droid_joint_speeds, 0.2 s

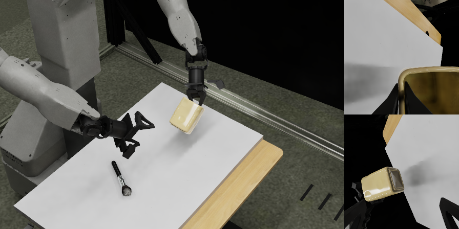R joints 5 -27 22 78 -103 -37 -6, 473 -143 192, 45 70 -55, -40 -39 -83, 90. L joints 10 29 -44 -67 90 22 4, 521 101 146, 48 -63 -61, 13 -63 76, 8. Torso joints -100. Base. Camera 1333 -1147 1581, -42 57 -70, 80 59 0

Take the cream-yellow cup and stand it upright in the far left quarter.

[-0.02, -0.11, 0.08, 0.14, -0.17, 0.09, -0.81, 0.06, 0.13, -0.01, -0.13, -0.14, -0.25, -0.08, -0.64, 1.00, 0.000, 0.000, 0.000, 0.00]
